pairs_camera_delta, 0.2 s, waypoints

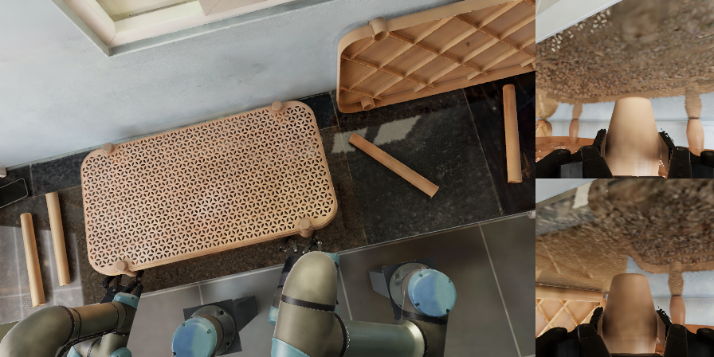R 126 167 1453, 28 -82 51, -96 -21 19, 56. L -455 307 1492, 38 -79 49, -93 -31 22, 56. Camera 1546, -11 -18 -98

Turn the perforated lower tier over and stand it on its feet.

R: position x=+2 y=+2 z=+10 rotation rx=+0.3 ry=+0.0 rz=+0.0 grip=-39 | L: position x=+2 y=+1 z=+9 rotation rx=+0.3 ry=+0.1 rz=-0.1 grip=-39
